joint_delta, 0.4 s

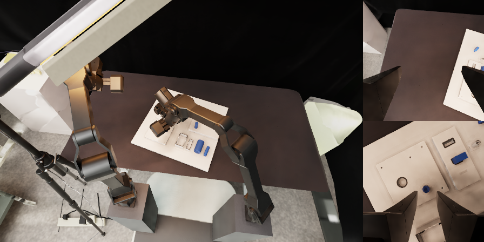R joints 50 124 103 -48 1 3, 324 136 80, 24 27 -93, 73 -68 -1, 25. L joints 26 84 93 -65 11 16, 335 378 284, 58 7 -81, 12 -99 0, 79. Camera -165 42 848, 56 3 -83, 11 -99 3

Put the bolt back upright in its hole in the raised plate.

R500515492529494476501 L500500500500500500501
